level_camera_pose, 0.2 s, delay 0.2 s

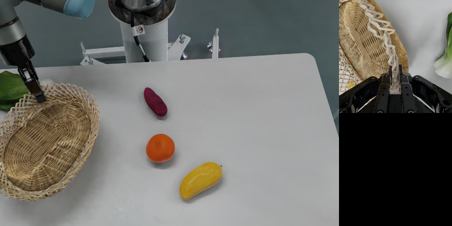R -336 835 488, 21 89 -40, -40 45 80, 14. Camera 973, 0 89 46, 100 0 0
R416709372521589460460545580014

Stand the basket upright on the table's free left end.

R416706372520589459460545580000
